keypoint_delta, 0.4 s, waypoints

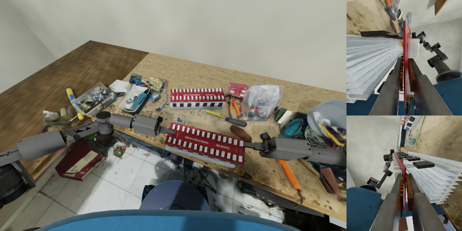R 272 439 161, -94 22 25, 25 96 10, 4. L -10 445 218, 97 15 -18, 11 -97 -22, 6. Base. Head 0 56. Camera 554, -1 83 56, 100 1 0

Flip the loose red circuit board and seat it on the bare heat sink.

R502509506503510499501502496 L503507506499513501499500497 B500500500
